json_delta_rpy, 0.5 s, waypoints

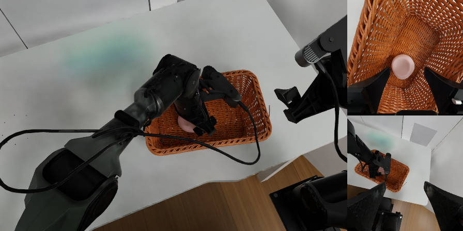R 190 -299 300, 64 4 -76, 25 -96 16, 84. L 279 -151 68, -2 -16 -99, -97 -25 6, 85. Camera 18 2 760, 37 -14 -92, -36 -93 0

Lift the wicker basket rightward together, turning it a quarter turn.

{"right": {"position": {"x": 77.3, "y": 15.4, "z": -29.0}, "rotation": {"roll": -3.0, "pitch": 15.9, "yaw": 20.8}, "grip": 0.71}, "left": {"position": {"x": -48.1, "y": 16.9, "z": 67.7}, "rotation": {"roll": 12.6, "pitch": -14.5, "yaw": -11.2}, "grip": 0.68}}
